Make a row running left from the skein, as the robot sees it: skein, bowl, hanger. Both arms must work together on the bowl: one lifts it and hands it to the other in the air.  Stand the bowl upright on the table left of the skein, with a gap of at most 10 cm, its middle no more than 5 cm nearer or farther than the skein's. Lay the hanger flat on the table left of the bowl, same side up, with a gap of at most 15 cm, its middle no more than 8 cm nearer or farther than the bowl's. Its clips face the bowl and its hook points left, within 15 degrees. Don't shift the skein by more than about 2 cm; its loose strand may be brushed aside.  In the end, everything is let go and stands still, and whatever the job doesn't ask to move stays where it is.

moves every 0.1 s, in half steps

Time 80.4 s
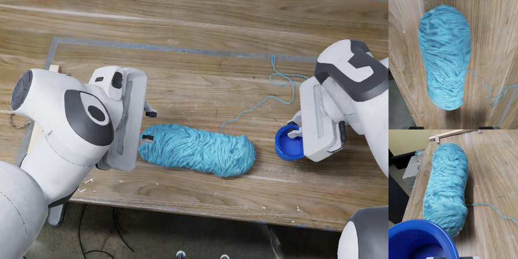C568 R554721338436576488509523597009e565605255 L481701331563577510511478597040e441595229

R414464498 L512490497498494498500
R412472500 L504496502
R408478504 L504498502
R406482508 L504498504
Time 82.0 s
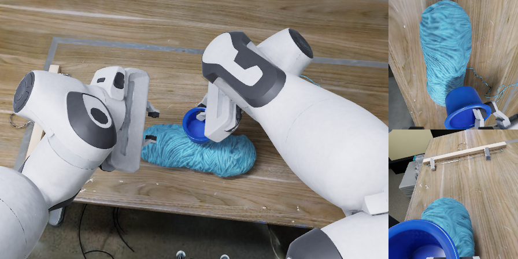C568 R503716347437577487508523597009e552608258 L482700330563577511509478597040e440595228

R461494517
R467494514
R467492512
R467492510
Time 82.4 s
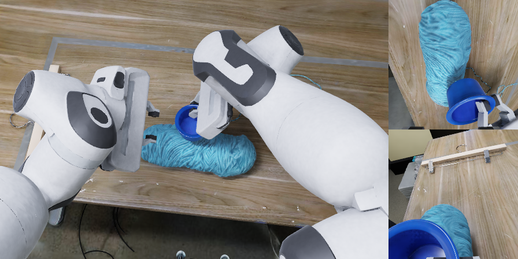C568 R499716348437577487508523597009e550609259 L482700330563577511509478597040e440595228

R469492510
R469494510
R471494510
R471494510
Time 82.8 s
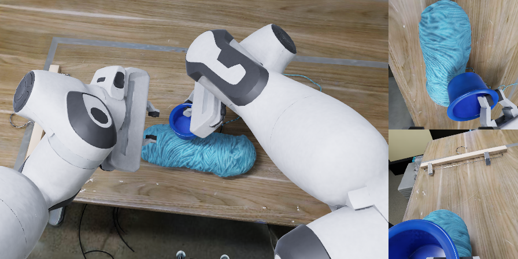C568 R496716349437577487508523597009e549609260 L482700330563577511509478597040e440595228

R476492508
R482492507
R488492505
R490492505
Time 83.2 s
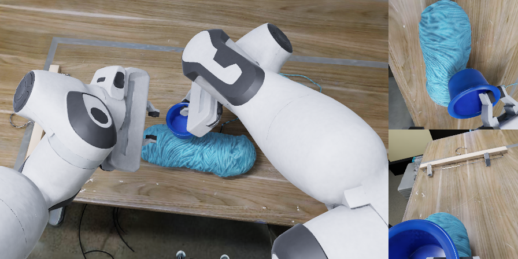C568 R495716349437577487508523597009e549610260 L482700330563577511509478597040e441595228

R490492505
R490492505
R492492503
R494494500
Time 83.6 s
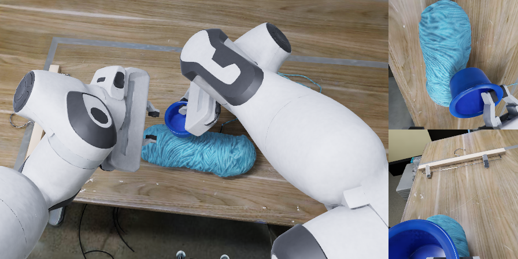C568 R494716350437577488509522597009e549610260 L482700330563577511509478597040e441595228

R498496498
hold
hold
R502498498
R502498498
R502498498
R502498498
R502498498
R502498498
R502498498
R502498498
R502498498
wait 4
R502500496
L518520505
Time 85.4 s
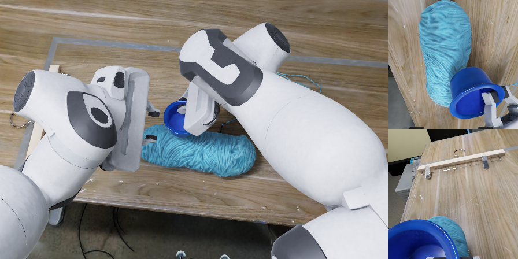C568 R493716350437577489509522597009e549610260 L482700330563577511509478597040e441595229

L535540508502500502500
L533540508
L537548510502502506500
L535548512502502506500
